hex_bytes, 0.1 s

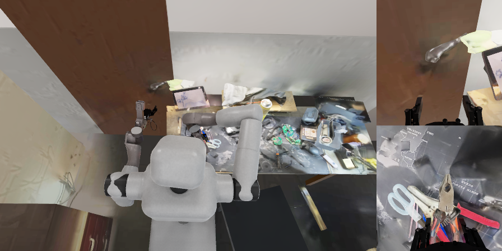R 90 1177 519, 27 96 1, -91 26 -33, 47. L -245 1110 740, 17 31 94, 98 0 -18, 70. Camera 1217, 0 88 48, 100 0 0

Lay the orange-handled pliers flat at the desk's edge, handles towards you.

800800800800800800FA2800800800800800800000
